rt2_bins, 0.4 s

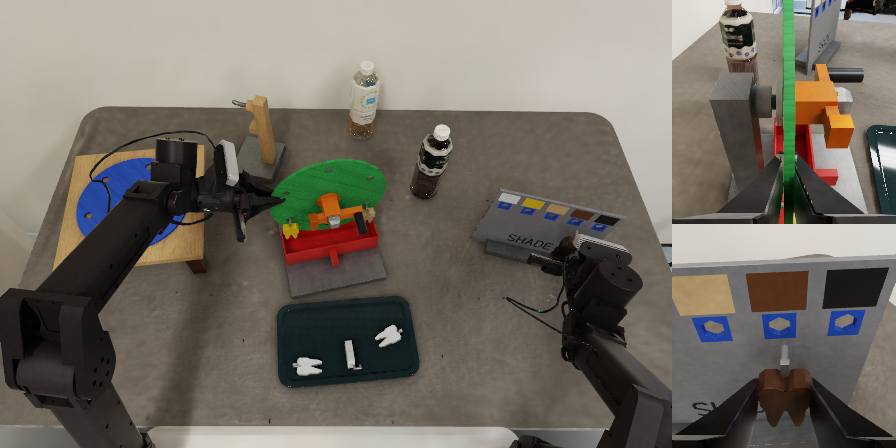R 379 -447 138, 88 -27 -39, -30 -95 -4, 30. L 431 97 208, 21 -90 -38, -97 -23 0, 5. Camera 1 3 873, 50 -1 -87, 0 -100 1

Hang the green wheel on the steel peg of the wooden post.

0 134 124 128 129 126 131 203 128 128 128 128 128 128 255
